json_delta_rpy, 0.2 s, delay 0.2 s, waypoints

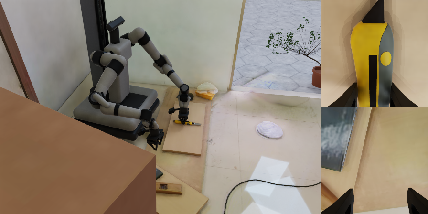R 389 -344 167, 18 -2 -98, 10 100 0, 53. L 438 92 47, 4 1 -100, -15 99 0, 31. Camera 818 -1526 1309, -27 78 -56, 94 33 0

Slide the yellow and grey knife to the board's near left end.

{"right": {"position": {"x": 0.0, "y": 0.1, "z": 0.0}, "rotation": {"roll": -0.1, "pitch": -0.2, "yaw": 0.1}, "grip": 0.60}, "left": {"position": {"x": -1.0, "y": -3.3, "z": 0.0}, "rotation": {"roll": -0.8, "pitch": 0.5, "yaw": -0.2}, "grip": 0.00}}
